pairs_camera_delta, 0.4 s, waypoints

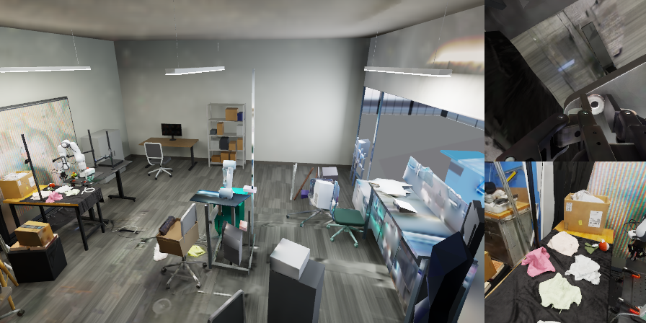R -3125 332 4725, -1 93 36, 68 -25 69, 21. Camera 1968, 0 -94 -34

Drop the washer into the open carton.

position x=-19 y=-45 z=-77 rotation rx=+0.2 ry=+0.1 rz=+0.5 grip=-10
